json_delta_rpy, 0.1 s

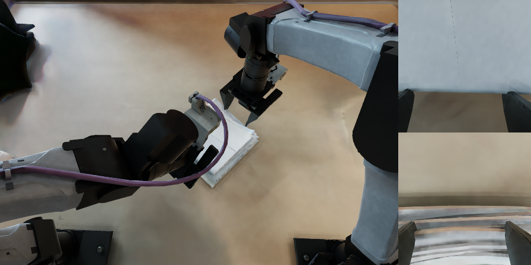R 337 -92 47, -4 -2 -100, -68 -73 4, 70. L 204 30 71, 49 -45 -75, -68 -74 1, 70. Camera 47 -7 547, 42 4 -91, 3 -100 -3

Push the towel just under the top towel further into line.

{"right": {"position": {"x": -0.6, "y": 0.2, "z": 0.5}}, "left": {"grip": 0.81}}
